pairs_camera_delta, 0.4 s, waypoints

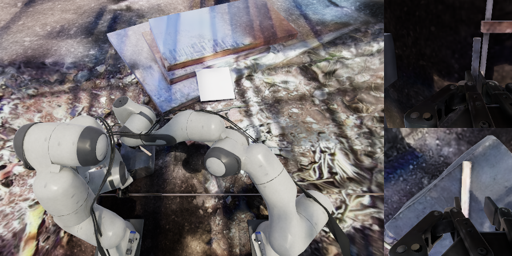R -272 91 1156, 6 58 81, -60 67 -44, 37. L -347 355 1146, 5 75 66, 1 -66 75, 9. Camera 1181, -2 -57 -82

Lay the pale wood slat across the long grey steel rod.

R: position x=+0 y=+26 z=+45 rotation rx=+0.0 ry=-1.0 rz=+0.4 grip=-7 | L: position x=-8 y=+20 z=+17 rotation rx=+0.5 ry=-0.9 rz=+1.3 grip=-9
